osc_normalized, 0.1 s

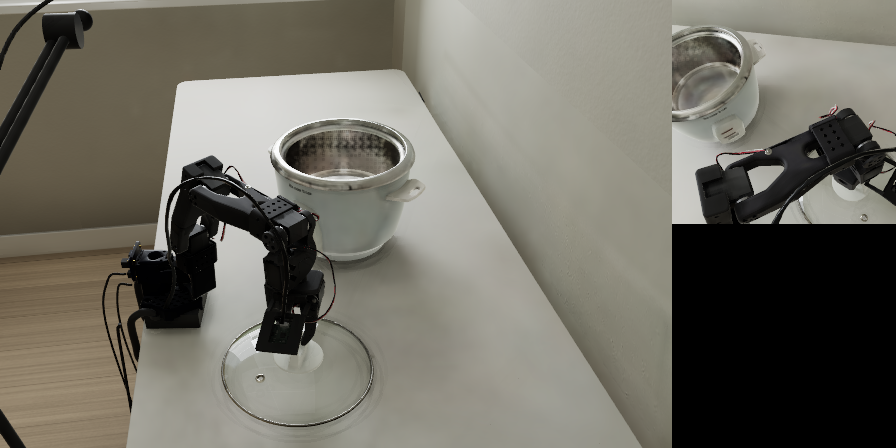R 179 -164 86, 3 -8 -100, -98 18 -4, 8. Camera 206 -766 661, 2 83 -56, 100 -2 0

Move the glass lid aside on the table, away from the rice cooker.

[-0.080, -0.025, 0.001, -0.008, 0.004, 0.053, 1.00]
